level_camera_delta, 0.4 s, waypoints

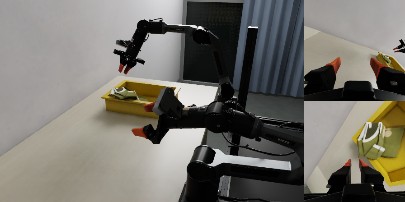R -131 369 1215, -44 89 -10, 77 43 46, 24. L -24 361 697, -86 27 43, 32 -37 87, 88. Camera 596, 0 40 92, 100 -1 0

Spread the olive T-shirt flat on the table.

R473538494529495492502 L500501499499500500499
